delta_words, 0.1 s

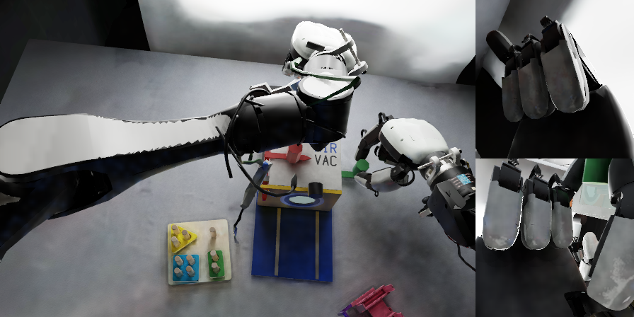R 223 680 288, -86 50 7, -8 0 -100, 21, tips 46 95 67, 50 47 71, 28 75 5, 41 72 -10, 52 72 -28. L 135 577 369, 49 87 -4, 9 0 100, 38, tips 34 -103 75, 36 -38 77, 22 -73 10, 36 -72 -4, 50 -71 -18. Camera 731, 0 91 41, 100 0 0

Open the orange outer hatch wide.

R right 0 close 21t500500500i500500500 L down 9 away 1 tipaway 0 open 6t500501500i500500500
